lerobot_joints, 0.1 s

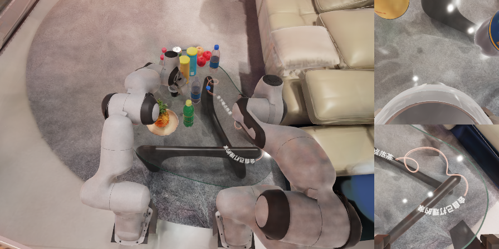R joints 6 -32 -14 -153 -9 121 85, 362 -298 309, 0 0 -100, -64 -77 0, 78. L joints -5 47 -9 -83 7 129 72, 704 94 100, -2 -1 -100, -69 -73 2, 61. Camera -181 -21 1175, 51 2 -86, 4 -100 0
{"right_j1.pos": 6.5, "right_j2.pos": -32.2, "right_j3.pos": -13.8, "right_j4.pos": -152.8, "right_j5.pos": -8.7, "right_j6.pos": 121.3, "right_j7.pos": 84.5, "right_grip.pos": 100, "left_j1.pos": -5.4, "left_j2.pos": 47.3, "left_j3.pos": -8.9, "left_j4.pos": -82.6, "left_j5.pos": 7.0, "left_j6.pos": 128.6, "left_j7.pos": 72.5, "left_grip.pos": 78}

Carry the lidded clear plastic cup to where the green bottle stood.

{"right_j1.pos": 6.5, "right_j2.pos": -32.2, "right_j3.pos": -13.8, "right_j4.pos": -152.8, "right_j5.pos": -8.7, "right_j6.pos": 121.3, "right_j7.pos": 84.5, "right_grip.pos": 100, "left_j1.pos": -5.9, "left_j2.pos": 53.0, "left_j3.pos": -8.2, "left_j4.pos": -76.5, "left_j5.pos": 8.2, "left_j6.pos": 128.8, "left_j7.pos": 74.0, "left_grip.pos": 71}
